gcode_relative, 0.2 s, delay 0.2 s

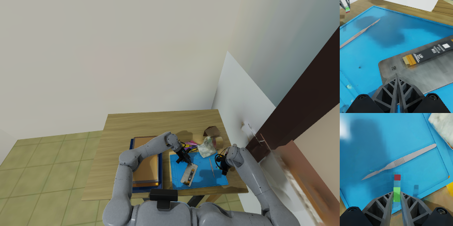R 320 -351 56, 8 17 -98, 94 -34 2, 8. L 359 -152 14, -43 -61 -66, -73 67 -14, 0. Camera -62 -45 1061, 66 5 -75, 4 -100 -3

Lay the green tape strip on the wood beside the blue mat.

T1 G91 G1 X4.7 Y-32.8 Z-8.9 A0.4 B0.0 C-10.4 S2.4
T2 G91 G1 X0.0 Y0.0 Z0.6
